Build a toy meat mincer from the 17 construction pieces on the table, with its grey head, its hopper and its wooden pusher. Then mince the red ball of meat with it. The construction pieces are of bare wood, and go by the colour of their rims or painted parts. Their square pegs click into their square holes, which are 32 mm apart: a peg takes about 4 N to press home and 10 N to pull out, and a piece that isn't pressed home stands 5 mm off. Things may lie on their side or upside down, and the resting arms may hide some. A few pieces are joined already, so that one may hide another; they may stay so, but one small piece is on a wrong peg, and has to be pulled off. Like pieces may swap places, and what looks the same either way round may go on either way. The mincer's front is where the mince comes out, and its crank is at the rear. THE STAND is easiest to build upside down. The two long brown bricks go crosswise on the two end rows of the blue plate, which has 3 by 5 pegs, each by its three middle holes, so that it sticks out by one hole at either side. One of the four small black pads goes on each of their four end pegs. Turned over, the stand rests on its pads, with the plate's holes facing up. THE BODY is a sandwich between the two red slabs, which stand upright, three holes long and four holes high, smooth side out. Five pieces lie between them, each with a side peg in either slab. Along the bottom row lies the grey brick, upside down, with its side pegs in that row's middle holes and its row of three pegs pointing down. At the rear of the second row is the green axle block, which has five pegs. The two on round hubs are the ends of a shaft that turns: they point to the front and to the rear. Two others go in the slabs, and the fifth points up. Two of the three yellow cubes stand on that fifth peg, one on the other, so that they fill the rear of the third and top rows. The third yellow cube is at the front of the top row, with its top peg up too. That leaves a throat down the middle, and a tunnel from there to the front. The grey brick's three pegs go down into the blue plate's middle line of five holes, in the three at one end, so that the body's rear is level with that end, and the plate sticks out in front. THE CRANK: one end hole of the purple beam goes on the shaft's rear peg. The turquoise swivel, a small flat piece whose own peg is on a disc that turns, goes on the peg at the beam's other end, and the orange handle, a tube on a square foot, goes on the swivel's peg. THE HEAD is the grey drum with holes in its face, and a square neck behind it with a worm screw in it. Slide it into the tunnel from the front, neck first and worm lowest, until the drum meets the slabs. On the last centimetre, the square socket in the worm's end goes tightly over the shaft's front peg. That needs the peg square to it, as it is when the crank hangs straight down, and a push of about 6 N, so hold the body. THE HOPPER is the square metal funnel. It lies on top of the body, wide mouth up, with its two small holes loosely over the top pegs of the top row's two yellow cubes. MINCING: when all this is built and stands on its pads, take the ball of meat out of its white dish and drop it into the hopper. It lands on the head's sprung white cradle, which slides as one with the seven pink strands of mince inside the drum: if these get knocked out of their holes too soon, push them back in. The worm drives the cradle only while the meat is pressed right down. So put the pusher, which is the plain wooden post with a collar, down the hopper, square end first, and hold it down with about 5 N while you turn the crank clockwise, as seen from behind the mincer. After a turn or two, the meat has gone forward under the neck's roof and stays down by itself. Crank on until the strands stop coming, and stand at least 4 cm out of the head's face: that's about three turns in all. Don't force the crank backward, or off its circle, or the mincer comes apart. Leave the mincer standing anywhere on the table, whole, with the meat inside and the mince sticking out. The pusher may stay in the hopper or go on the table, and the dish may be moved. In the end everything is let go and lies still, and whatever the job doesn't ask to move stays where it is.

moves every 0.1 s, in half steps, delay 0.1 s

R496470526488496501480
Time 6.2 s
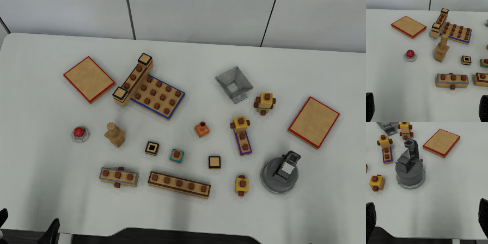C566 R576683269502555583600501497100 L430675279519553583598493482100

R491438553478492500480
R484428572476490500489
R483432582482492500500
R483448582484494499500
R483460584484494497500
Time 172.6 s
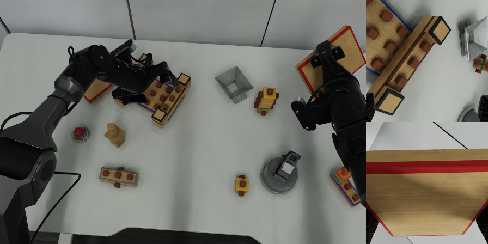C566 R576655353511543590444428541095 L487703363558580514578440519099

R470438497522494516490 L493482487489490487500
R472442496519494514490 L493484487489490489500
R472444496519492512490 L493486489489490489500
R474446496519492512490 L493486489489490491500
R476450496517492513490 L493488491491492491500
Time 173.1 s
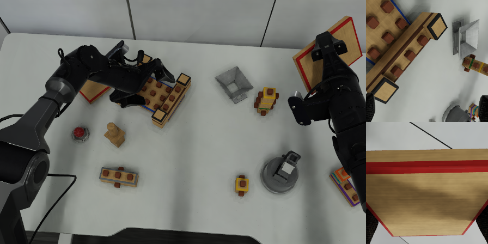C566 R571647353506535593451420534095 L486700362563576514572436527099

R478454498517494511490 L493488491491492493500
R478454496515494511490 L495490490493494493500
R478454496515494511490 L495490490493494493500
R480454496515494509490 L495490490493494493500
R482460496515494507490 L495492492493496495500
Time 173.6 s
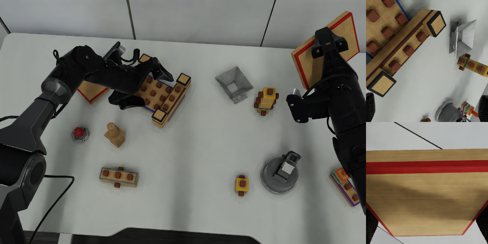C566 R569644353504532595454416530095 L485698361565574514568434532099

R486466497513494507490 L495494494496496496500
R488468497510494505490 L495494494496498496500
R490472497510496501490 L496494496
R490472497510496501490 L496496496
R492472499510496503490 L498496496
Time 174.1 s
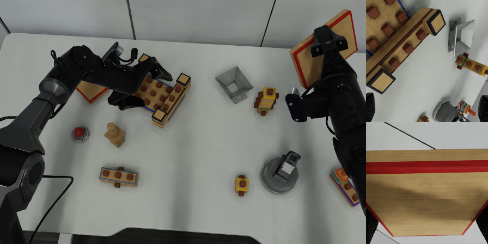C566 R568642352502530595456415528095 L485698361566574513567434534099

R492476499508496501490
R494484499506498501490
R498492498
hold
hold
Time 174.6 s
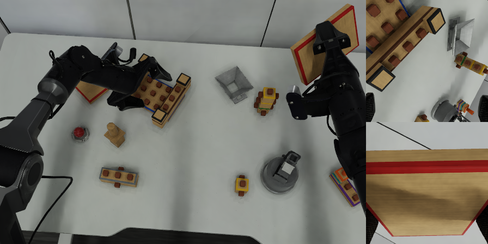C566 R567638352500526597457413523095 L485697360567573513566433535099

R482478496507494509490 L495488494493492491500
R463456491514490521490 L491476489486484483500
R463452491514490521490 L491476489486484483500
R453446488515488529490 L491470489486482479500
R446444485515486535490 L491466487484480475500
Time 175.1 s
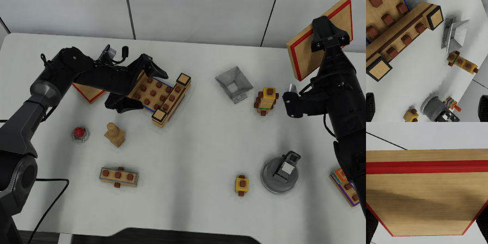C566 R562633351494519598462409516095 L483694359571569514558431544099

R459460488511488529490 L493474491486486481500
R453462486511486533490 L491468491486484479500
R444464485509484535490 L489464489484482475500
R430474484504480542490 L509472489484480473500
R424484485500478546490 L533484491486482475500
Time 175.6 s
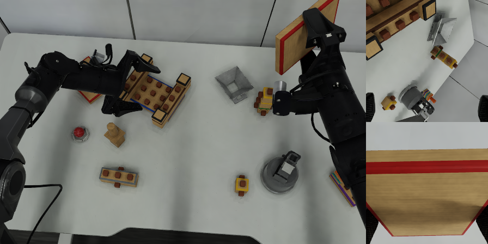C566 R551624349482509598482402506095 L481688356579559517540429558099

R430478484503476538490 L532496497491488485500
R434470484511474531490 L522500500495494492500
R433494488501474532490 L510500503
R427524492489474535490 L506502501
R423552497479474534490 L504502502
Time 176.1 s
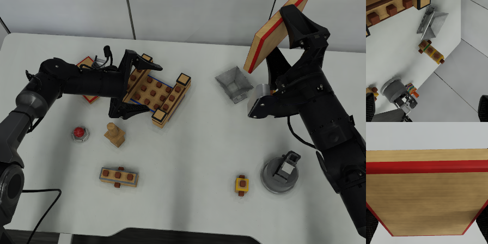C566 R535618344463497593510400500095 L484686356583552520530429564099

R422570503474474528490 L504502502
R440564505480480520490 L504502502
R442566505478482518490 L504502502
R440570505478484518490
R440572505476484518490
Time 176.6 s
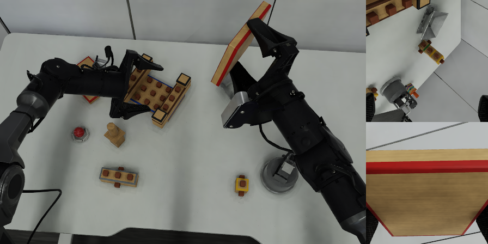C566 R522627343450500587524404514095 L484687356583553520530429564099

R440580507475484514490
R440584507473486514490
R438586507473486514490
R440590507473486512490
R444592507473488512490
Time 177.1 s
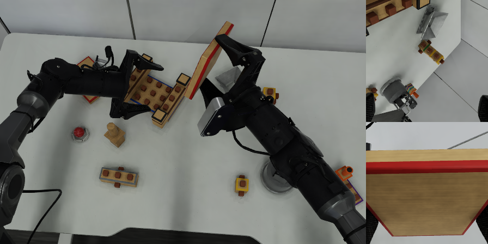C566 R511638344442506581530409529095 L485687356583553520530429564099

R446592507473490512490
R449594509473490508490
R451596510473492508490
R453596512474492506490
R455598512476494502490
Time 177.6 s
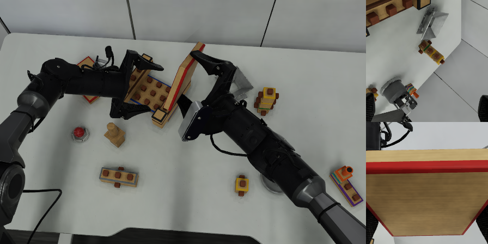C566 R499656345435515574533418546095 L485687356583553520530429564099

R457598512476494502490
R461590511478496502490
R473564508484498503490
R479552508488500503490
R483544510490500503490
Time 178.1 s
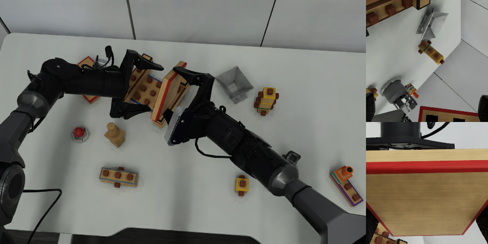C566 R492671346432524569532424557095 L485687356583553520530429564099

R483542510492500501490
R485540507492500499490
R487534507494500501490
R491528507494500501490
R493526507
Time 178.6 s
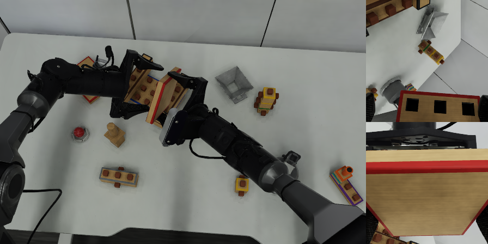C566 R489677347432527568531427560095 L485687356583553520530429564099

R492524505494500501490
R490524505
R490524505
R494520505
R496514504
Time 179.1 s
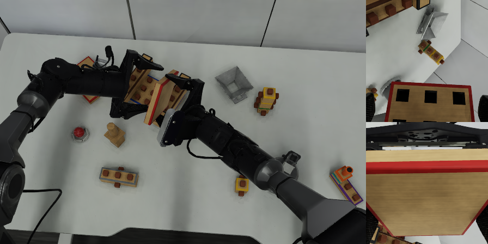C566 R488681347431528567531428562095 L485687356583553520530429564099

R498510502
R500508502
R500508502
R500510502
R500508502
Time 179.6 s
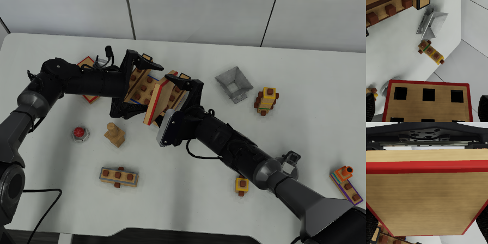C566 R488681348431528567532428562095 L485687356583553520530429564099

R500506502
hold
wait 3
L510504497
L520506496
L526508496
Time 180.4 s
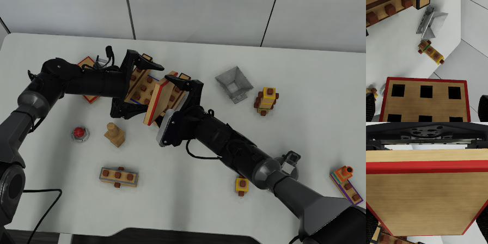C566 R488682348432528567532429562095 L485687356583553520530429564099

L518508496
L514508499
L512508499500500500500
L516508497
L516508497
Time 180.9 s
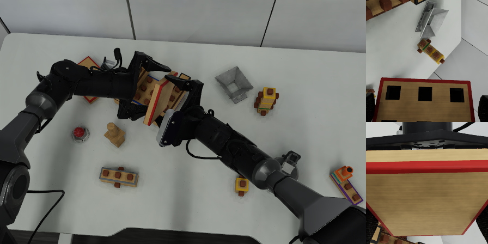C566 R488682348432528567532429562095 L489688356583553520530429564099

L518508496
L516508495
L512504495
L504502498
hold
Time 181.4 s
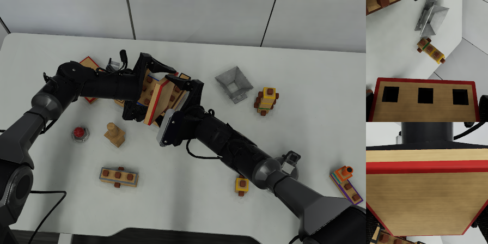C566 R488682348432529567531428562095 L492688355583552520530429563099

hold
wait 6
L498502498500502500460
L500502498500502500460
L500500500502502500460
L500500500500502500460
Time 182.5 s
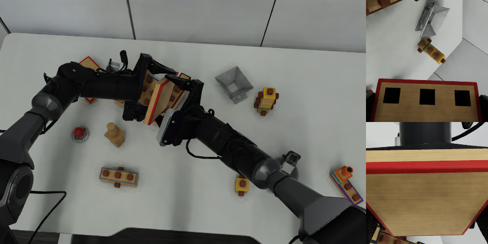C566 R488682348432528567532429562095 L492689355583553520530429563095

L500500500500502500460
hold
hold
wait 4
R500500498500498500514
R500500498500498500506
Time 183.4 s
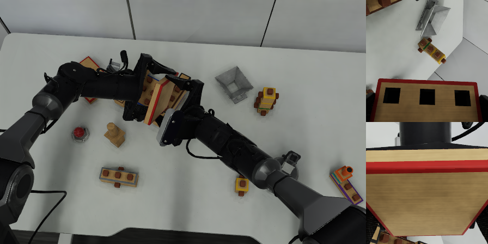C566 R488682348432529567532429563095 L492689355583552519530429564095

R500500498500498500505
hold
R504504502
R504502502
R519496488
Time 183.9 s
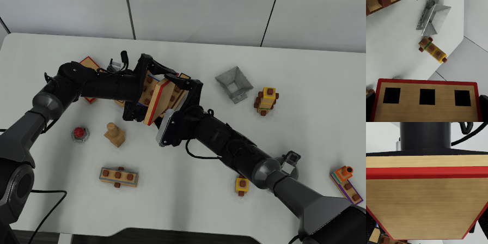C566 R487682348431528567532429563099 L492689355583553518531429563095

R532490475
R552514479491510487500
R568538494486518477500
R575562507479522470481 L479500518510488505490
R579576511477524466481 L459504538519480510490
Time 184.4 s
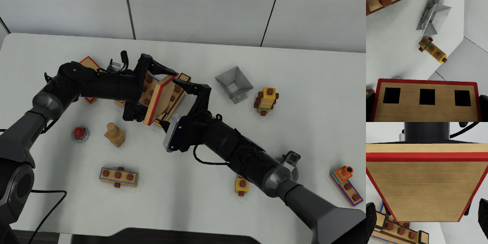C566 R494682344435534568530429564095 L492689355583553519531429563095

R579578507473524466489 L440510549526472518490
R579576503473522466500 L429512555528468520490
R574572493471520466500 L420514549526468522490
R569570486471516468500 L418514543526470524490
R570568478469514469500 L415514538524470524490
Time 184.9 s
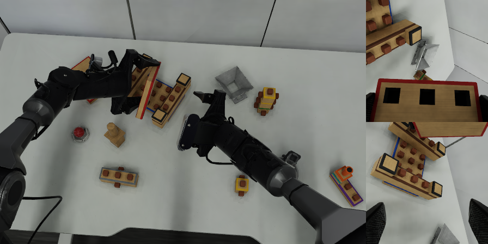C566 R507696345454557568524434571081 L480691364571557541530423556095

R574568473467514469500 L412516532522470526490
R556550477474510478500 L436512522516478519490
R555548469472510478500 L431514516514478521490
R557550463470508477500 L425516513512478523490
R547542468474508480500 L436514508510482519490
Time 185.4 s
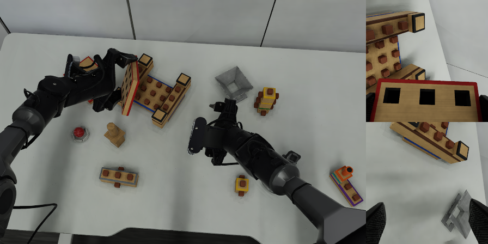C566 R518706341470575559518443580081 L466693369555560558533421552095

R549542460470506481500 L428518506510480521490
R550544453468506481500 L420522501508478525490
R544538458470504483500 L432520498506480524490
R544534452468504483500 L425522495506480526490
R543534446466504483500 L421528489504480528490
